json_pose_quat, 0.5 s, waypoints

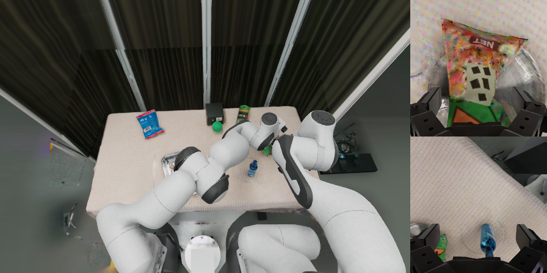R 311 -357 280, 0 0 -100, -68 73 0, 85. L 571 -376 34, 21 -27 -94, -79 -61 0, 78. Camera -102 -14 1135, 54 1 -84, 2 -100 0
{"right": {"position": [0.311, -0.357, 0.280], "rotation": [0.002, -0.366, 0.931, 0.001], "gripper": 0.085}, "left": {"position": [0.571, -0.376, 0.034], "rotation": [0.075, 0.885, -0.433, 0.154], "gripper": 0.078}}

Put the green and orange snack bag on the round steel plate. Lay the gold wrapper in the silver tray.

{"right": {"position": [0.312, -0.357, 0.282], "rotation": [0.004, -0.366, 0.931, -0.001]}, "left": {"position": [0.574, -0.376, 0.093], "rotation": [0.075, 0.885, -0.432, 0.155]}}
